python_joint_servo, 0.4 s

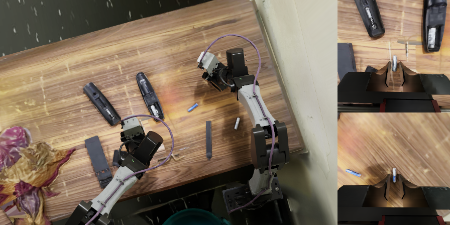R joints -3 117 77 -23 -29 -42, 452 -271 20, 43 47 -77, 73 -69 -2, 27. L joints -50 106 62 -20 -32 -48, 301 55 18, 64 6 -77, 9 -100 0, 27. Camera 187 -36 1438, 13 -3 -99, -25 -97 0
right.servo_j([-0.053, 2.033, 1.345, -0.404, -0.510, -0.736])
right.gripper.move(0.027)
left.servo_j([-0.871, 1.857, 1.078, -0.354, -0.553, -0.840])
left.gripper.move(0.027)

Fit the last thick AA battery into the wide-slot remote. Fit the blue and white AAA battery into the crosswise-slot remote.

right.servo_j([-0.053, 2.021, 1.342, -0.401, -0.510, -0.736])
right.gripper.move(0.000)
left.servo_j([-0.871, 1.841, 1.074, -0.349, -0.552, -0.840])
left.gripper.move(0.000)
